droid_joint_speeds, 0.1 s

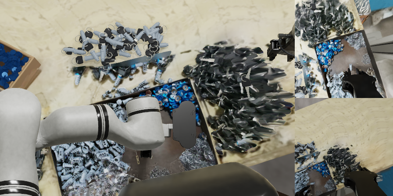R joints 45 60 -123 -82 -95 -87 227, 336 -328 187, 0 0 -100, -28 -96 0, 35. L joints -78 -106 158 83 108 67 -170, 224 22 59, -1 0 -100, -97 24 0, 28. Camera 118 43 1016, 22 -5 -97, -22 -98 0

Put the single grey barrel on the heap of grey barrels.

[0.00, 0.00, 0.00, 0.00, 0.00, 0.00, 0.00, 0.42, -0.01, 0.01, -0.01, 0.02, -0.01, 0.01, -0.02, 0.55]
